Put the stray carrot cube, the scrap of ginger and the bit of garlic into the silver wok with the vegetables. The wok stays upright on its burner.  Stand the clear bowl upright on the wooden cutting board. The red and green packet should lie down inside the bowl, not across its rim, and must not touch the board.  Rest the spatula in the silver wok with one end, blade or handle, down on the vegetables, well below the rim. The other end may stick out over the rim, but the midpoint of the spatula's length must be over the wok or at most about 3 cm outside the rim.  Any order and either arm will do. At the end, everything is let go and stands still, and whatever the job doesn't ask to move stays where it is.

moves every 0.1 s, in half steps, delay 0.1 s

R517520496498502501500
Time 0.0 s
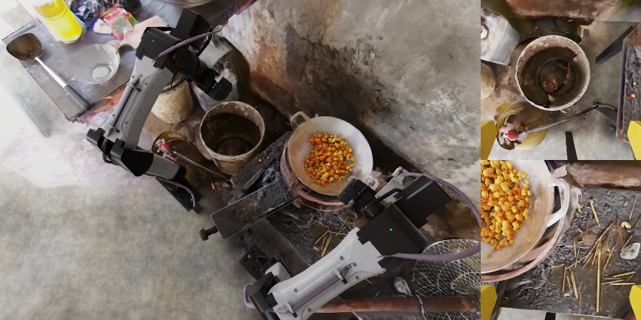C568 R581653285534589531574495433094 L486653381533588533573498431094

R534538489496506505500
R562570483494510509487
R583592478493512510488
R595614475490512514485
R600622471492510516490
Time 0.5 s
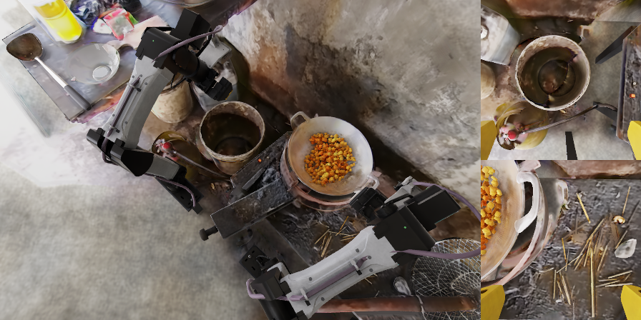C568 R592665282533591524568495427080 L486653381533588533573498431094

R601622470492510516486
R600622471492510516491
R598620472492510516492
R598622469492512516500
R600620468492514516500
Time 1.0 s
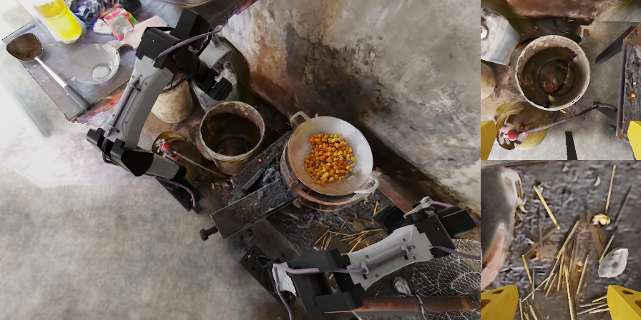C568 R614692276524596515560498420061 L486653381533588533573498431094

R606612466491514511500
R595596479492510503500
R577586487495508496500
R549566497497504495500
R533552499
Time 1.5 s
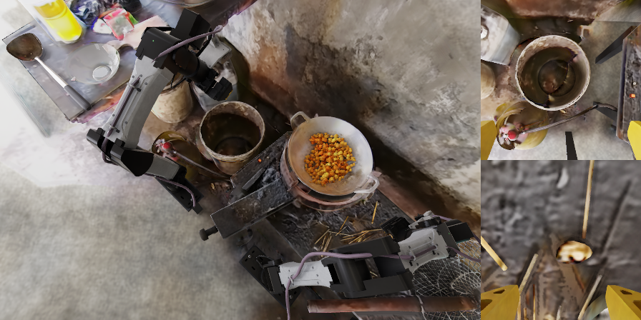C568 R629717272515598509554499416060 L486653381533588533573498431094

R519530496
R511518495
R505512494
R505512494
R505512494
R505512494
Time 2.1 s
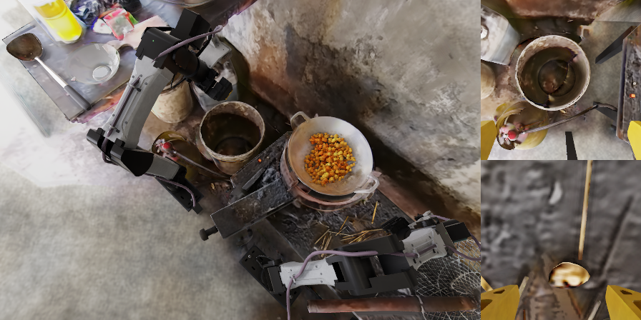C568 R632721273517598509554498416060 L486653381533588533573498431094

R504510495
R504506495
R502502496
hold
hold
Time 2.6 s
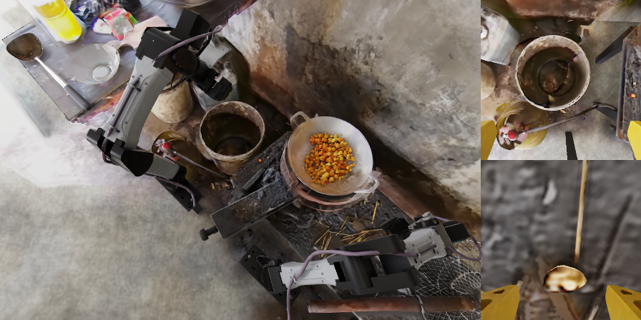C568 R633722272517598508553498416060 L486653381533588533573498431094

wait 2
R500514500
R502528499
R499534498
R496534498
R497518500
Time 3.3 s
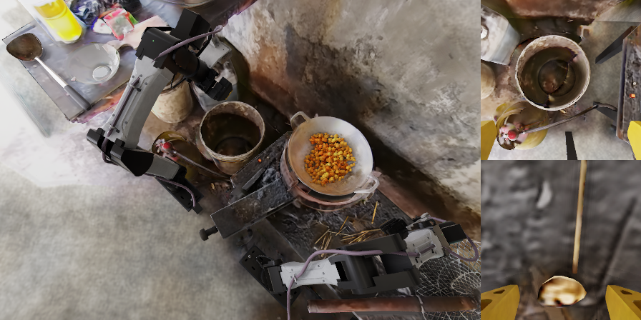C568 R633726272517598508553498415060 L486653381533588533573498431094

R498506501
R498504501
R498504501
R497504500
R497504500
R497504500
R497504500
R497504500
R497504500
R497504500
R497504500
R497504500
R497504500500500500478
R497504500500500500478
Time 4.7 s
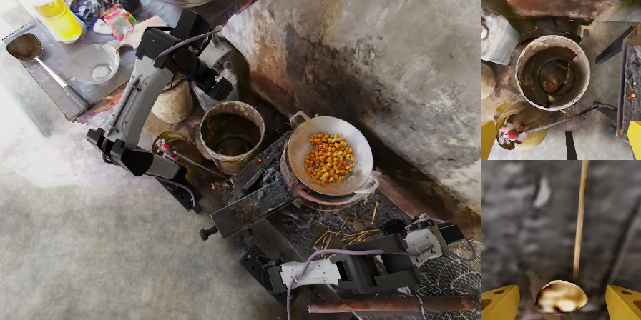C568 R634727272518598508553497415055 L486653381533588533573498431094

R494504502502498503489
R494504502
R494502502
R494502502
R495502503500498503462
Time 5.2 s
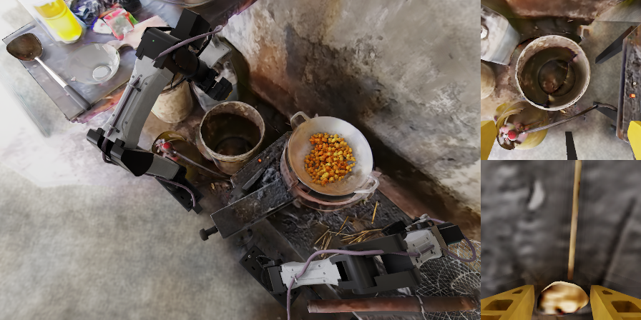C568 R634727272519598507553496415038 L486653381533588533573498431094

R495502503500498503462
R498502504501498502467
R498502504501498502467
R498502504501498502467
R498502504
R498502504
R498502504
R498502504
R498502504
R498502504
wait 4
R490478497
R481456491
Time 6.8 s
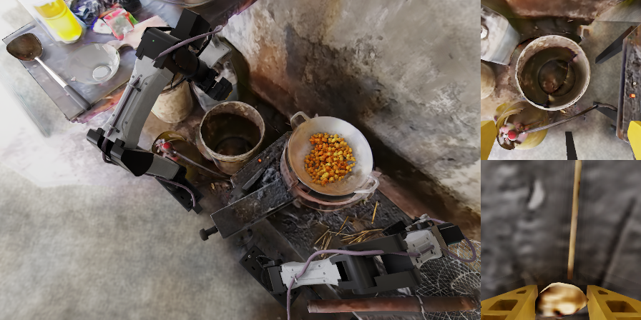C568 R634727271518598508553497415033 L486653381533588533573498431094

R468412483
R467368477503500490490
R478320483510490473490
R485292493517482458490
R485288506521472453490
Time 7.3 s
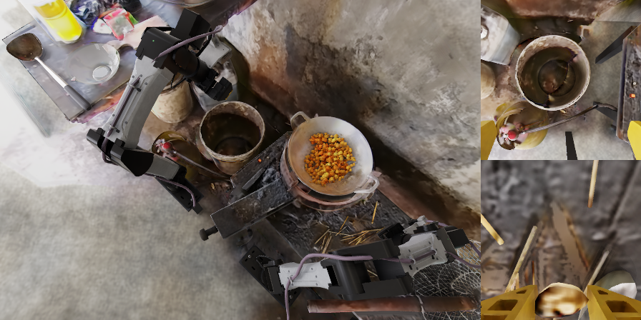C568 R622714268508599510556503417033 L486653381533588533573498431094

R480292514524466454490
R467304533524462454490
R454310550524460454490
R426350575518464460490
R407386598515468465490
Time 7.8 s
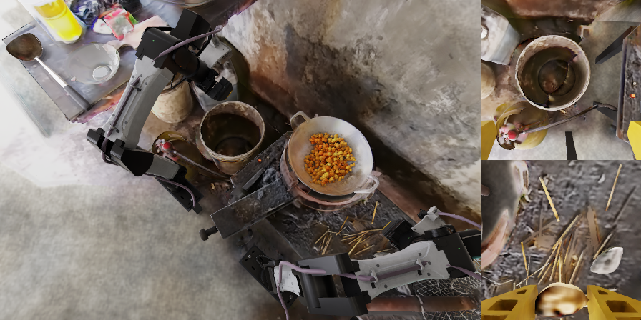C568 R611684272520595526572504430033 L486653381533588533573498431094

R387430610508474477490
R380464604504484488490
R386482598500494490490
R392484594499500488490
R397480590501504487490
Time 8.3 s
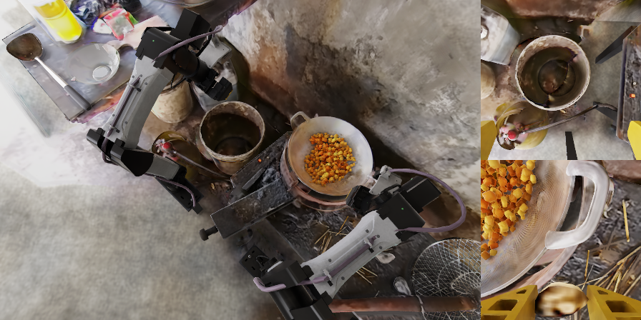C568 R585678296516593533587503451033 L486653381533588533573498431094

R403478588502506486490
R431492576504510485490
R459508566507514485490
R498532546505516487490
R518546536505516489490
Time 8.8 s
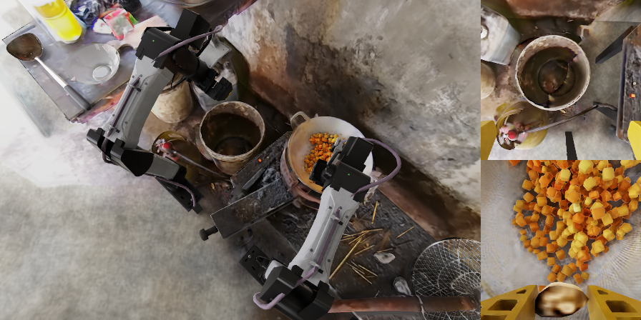C568 R565683315514594532591501458033 L486653381533588533573498431094

R524538520505514489490
R518522512506510488490
R513496505508508487516
R513482505508506487516
R513474508508506487514
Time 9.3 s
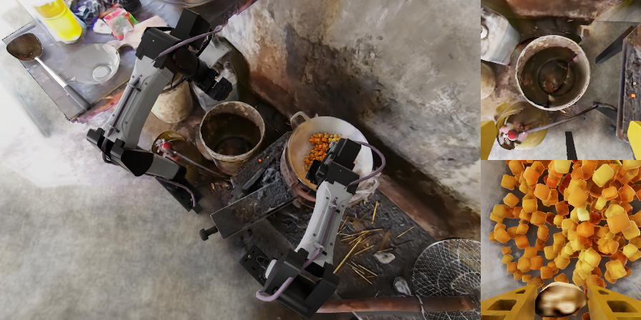C568 R566694317515594530589500454041 L486653381533588533573498431094

R513472508508506487500
R513472508508506487500
R513472508508506487500
R512472506509506489500
R510474503509504491500
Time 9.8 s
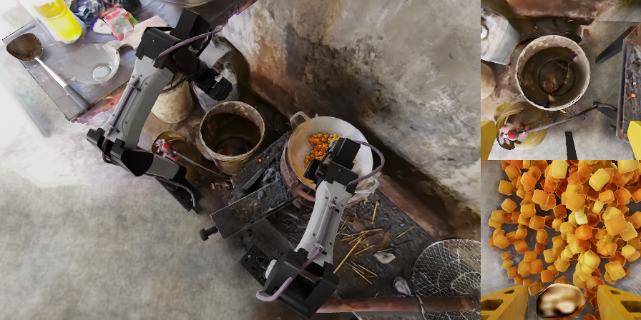C568 R567693318517594530588498453048 L486653381533588533573498431094

R504478502508502494500
R501486502
R501494502
hold
hold
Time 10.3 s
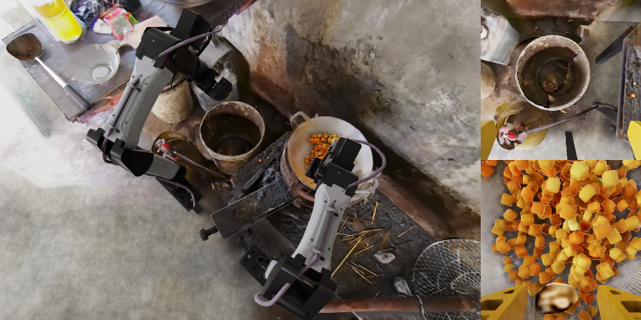C568 R568691318521592533588497452048 L486653381533588533573498431094

hold
R494480492 L480492514502488499500
R490462483 L459484529503478498500
R489424464500502500500 L423468550507458495500
R495390455505504497500 L395452562511444495500
R519374437511510492500 L370436563515434494500
R539378421512516489500 L358434556518430494500
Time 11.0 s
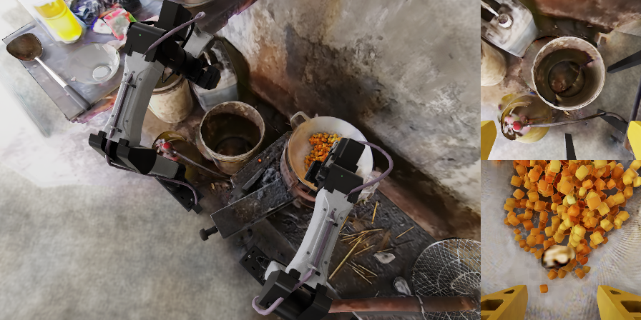C568 R565680311520593530587497451048 L472649389526587542587498450094

R557392408510522490500 L348434541518428494500
R562402407507520490500 L346436528518428497500
R556416416507516493500 L343436511516428498500
R547426428505512494500 L342436499517428500500
R532444448507506495500 L344438483517428503500
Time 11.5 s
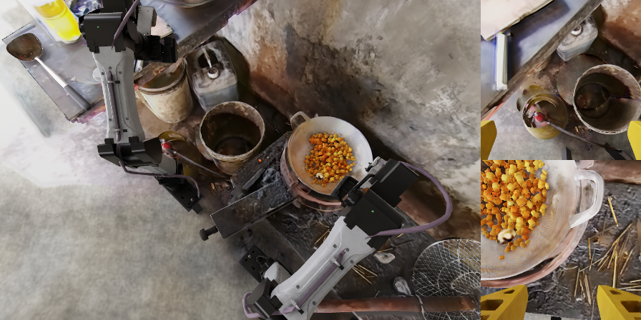C568 R577660291532590529575494435048 L437638397501582558600499500094

R522458465 L346438469517428503500
R510478483 L362442461515434504500
R505490497 L377448455513442505500
L411460460511456505500
L434466466508466504500
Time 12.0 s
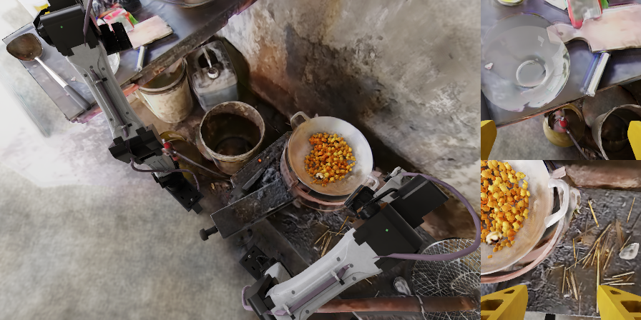C568 R580653285536588531573494432048 L406628390472576558589499545094

L465476478505480504500
L482482488504490502500
L493488493504494502500
L494488495504496502500
L495488496
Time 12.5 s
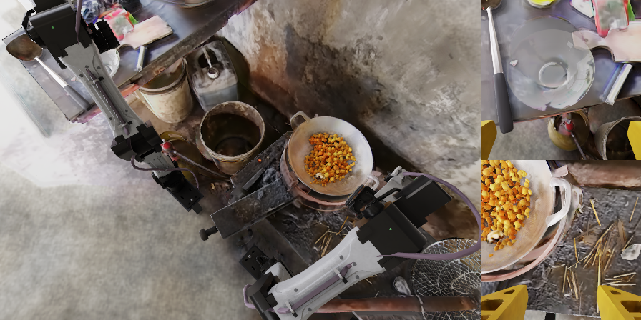C568 R581653285534589531574495433048 L401626387466575556584499554094

L495488496
L497488495
L498492497
L499496498
hold
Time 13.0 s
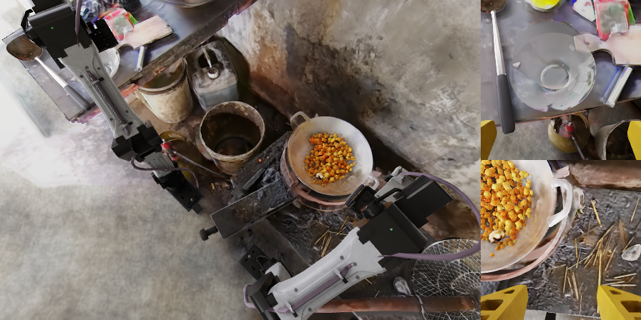C568 R581653285534589532575495434048 L400624386464574557584499555094

hold
hold
L495510521
L491520543501500502500
L486540584504500502500
L487562612500502500500
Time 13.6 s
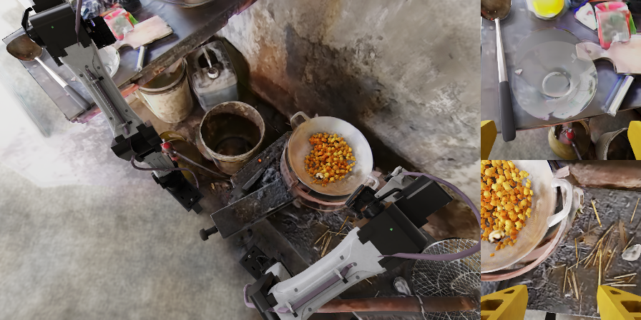C568 R581653285534589532575495434048 L398624390462571559583499556094

L486576630500502500500
L482582638500500500500
L483586639498500501500
L483586639498500501500
L485586641498500501500
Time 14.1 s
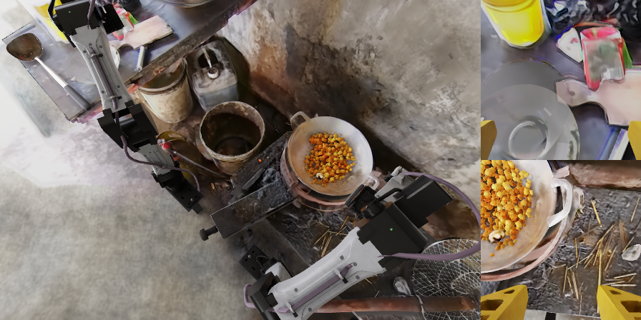C568 R581653285534589532575495434048 L393635419460566563584499554094

L486586640498500501500
L489580637501500502500
L490562635505502504500
L493544618506502505500
L495538604505502504500
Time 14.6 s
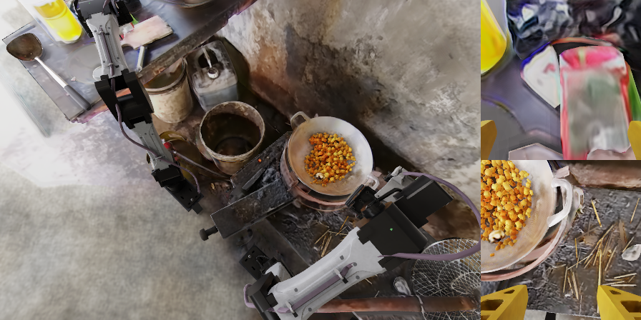C568 R581653285534589532575495434048 L388654447459566563584500555094

L502532582
L505524565
L510510542
L513498525
L516494516
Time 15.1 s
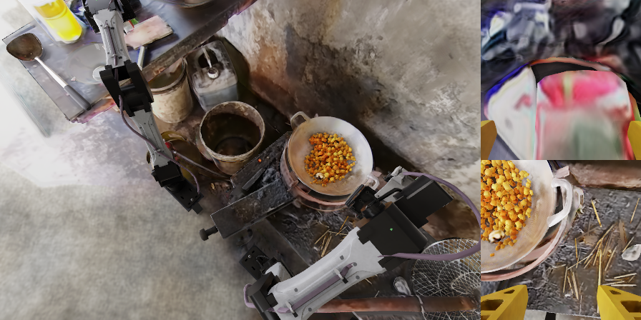C568 R581653285534589532575495434048 L385661459459566563584500555094

L518494514
L518498514
L518498514
L515498514
L509502509
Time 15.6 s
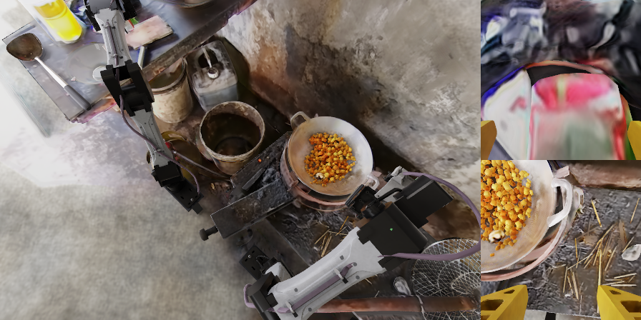C568 R581653285534589532575495434048 L386660461459565564584500554094

L501504504
hold
L500504500
hold
hold
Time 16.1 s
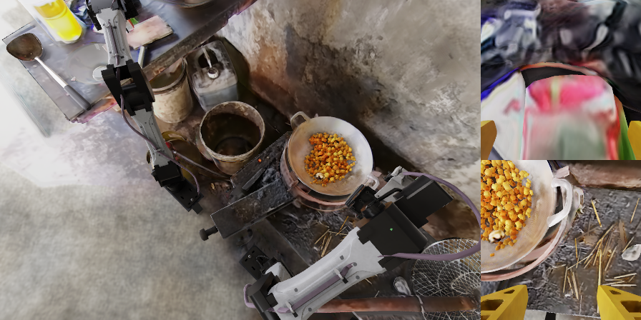C568 R581653285534589532575495434048 L387660462459564565584500554094

hold
L499514508495498496488
L497528517491496494488
L497538517491496494494
L498540514495498496500
L499532506
L498528501
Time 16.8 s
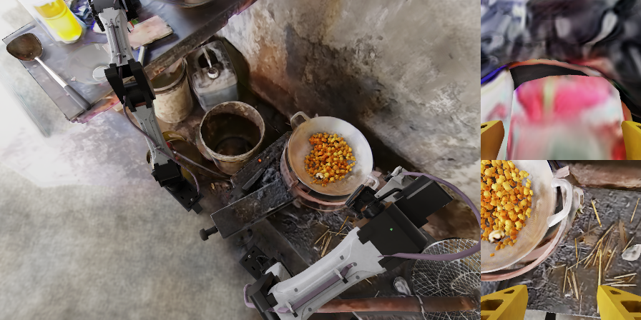C568 R581653285534589532575495434048 L386665465459567562583499555083

L501528494493500497500
L502508489
L504506488
L504506488
L504506488
L504506488
L502504489
L502504489
L503504490
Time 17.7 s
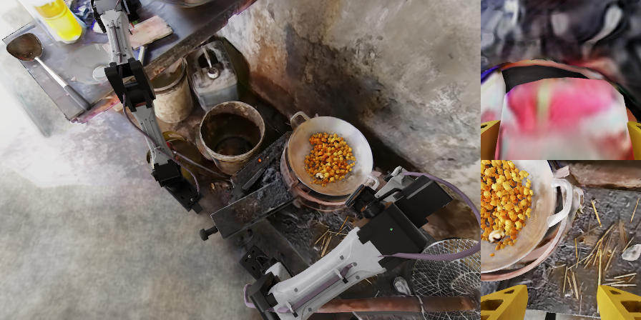C568 R581653285534589532575495434048 L386668466459567562583500555083

L501504492
L501504494
L500504497
hold
hold
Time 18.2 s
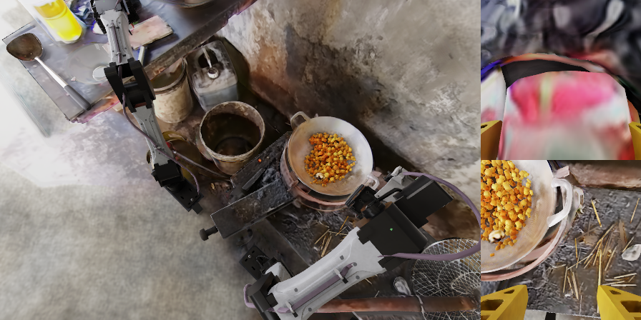C568 R581653285534589532575495434048 L386668465459568561583500555083

L498502501500500500490
L500502500500500500490
L501502502500500500495
hold
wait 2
L498500501500500500460
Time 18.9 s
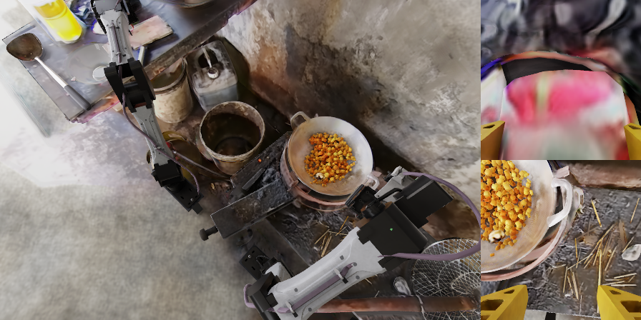C568 R581653285534589532575495434048 L386668465459568561583500556073

L498500501502500499460
L500500503500500500460
L501500502500500500460
L500500503500500500460
hold
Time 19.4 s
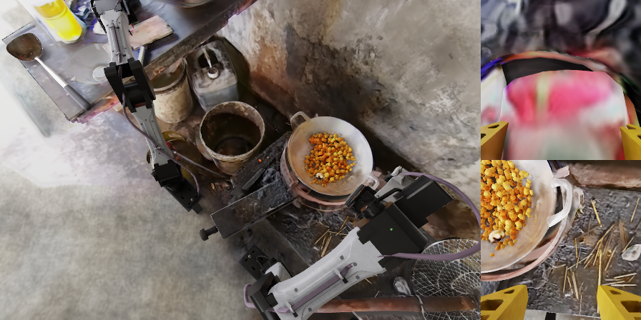C568 R581653285534589532575495434048 L386668465459568561583500556068

hold
L500480503504500502490
L500462500508500504490
L497442500512500506490
L498422497516500508490
L496402483517500510490
L492394469517500510490
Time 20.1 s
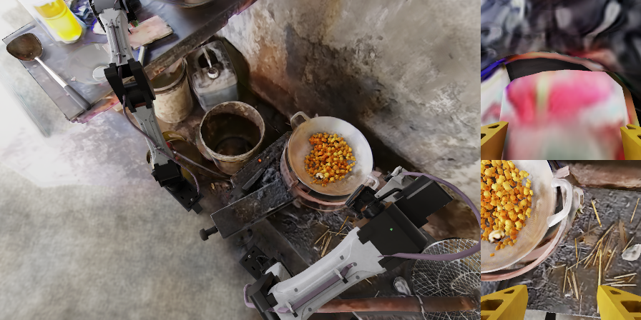C568 R581653285534589532575495434048 L387666464460569561583500555068

L493394463517500510490
L492384461518500512490
L490394465518500512490
L488412476515500511490
L490426485515500511490
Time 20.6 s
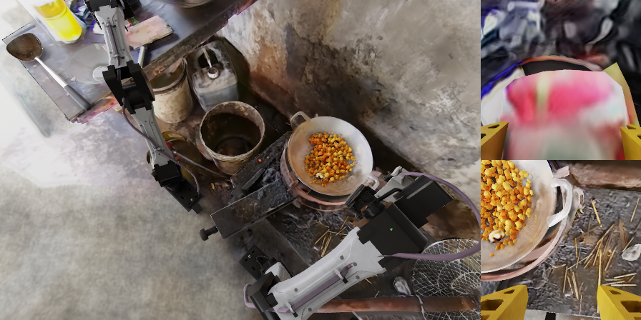C568 R581653285534589532575495434048 L387659460460568562583499555068

L492434489514500510490
L492436489514500510490
L492434489514500510490
L493440490514500510490
L494454492510500507490
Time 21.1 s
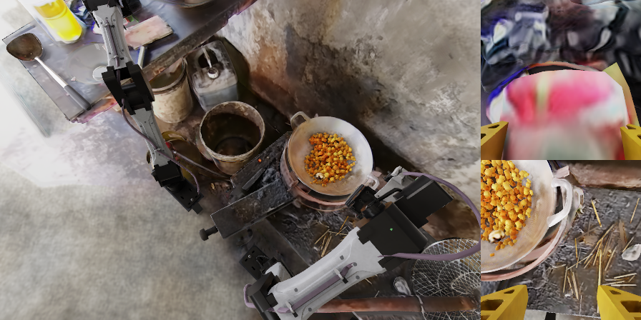C568 R581653285534589532575495434048 L387655459459565564583499555068

L497476495
hold
L497510502
L497512502
L497512502
L497512502
L497510502
L497510502
L498510504
L498510504
L498510504
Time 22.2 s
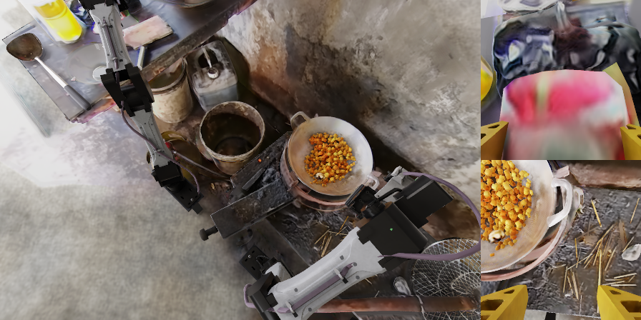C568 R581653285534589532575495434048 L386648458457561567584499555068

L500512503
L500514503
L500512503
L500510503
L500508503
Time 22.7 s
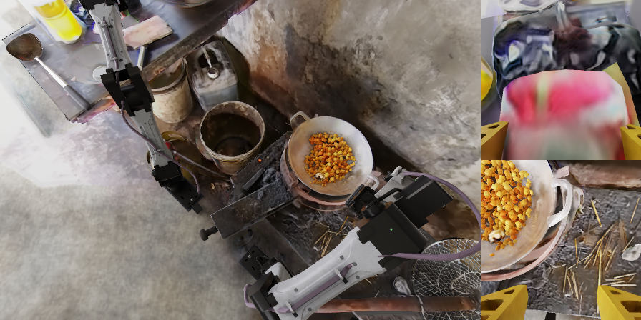C568 R581653285534589532575495434048 L386649458457561566584499555068

hold
hold
L502494499
L502494499
L497494475498498497490
L494494450495496496490
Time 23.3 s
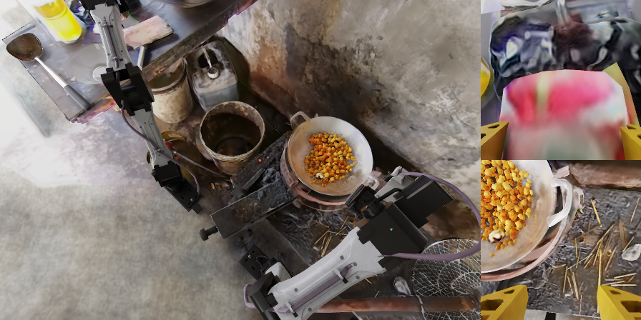C568 R581653285534589532575495434048 L386651458457562565583500555068

L490490406491494491490
L491478369489492488490
L492458344491492487490
L492452337492492486490
L496464346490494485490
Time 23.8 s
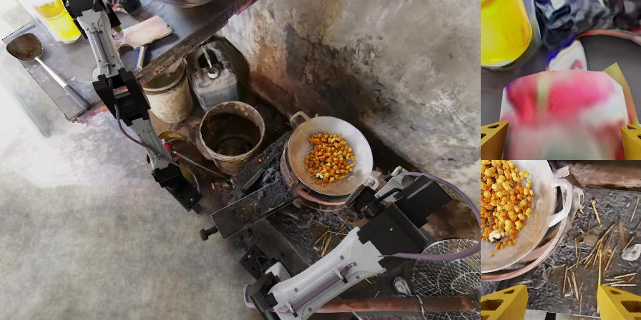C568 R581653285534589532575495434048 L381652437457573554579501561068

L499480361490496485490
L505508396492500489490
L510530424494504492490
L514548451498508494490
L514556468502508496490
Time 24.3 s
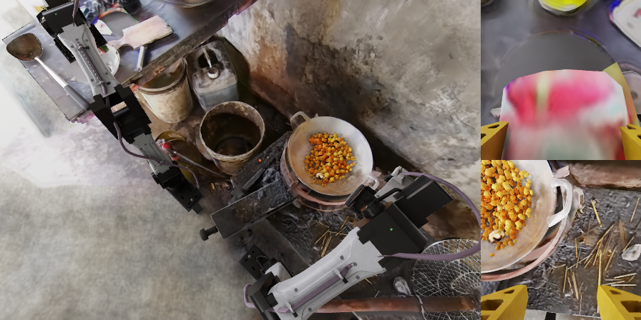C568 R581653285534589532575495434048 L377653412459580544574501567068

L515548477502508496490
L517538483500506497490
L517516490504506499490
L516502491504506499490
L515492494506506501490
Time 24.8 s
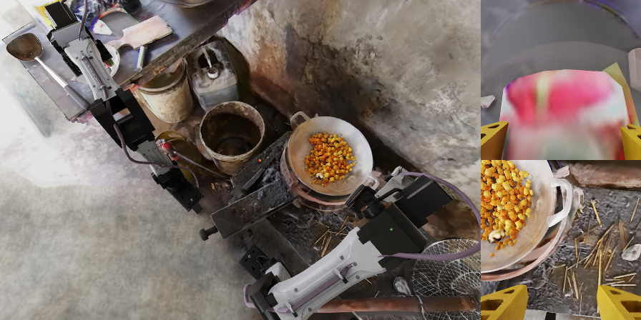C568 R581653285534589532575495434048 L377662409461581543575501566068

L514490495506504501490
L513492494506504501514
L513492494504504499513
L512492496504504499511
L508498497
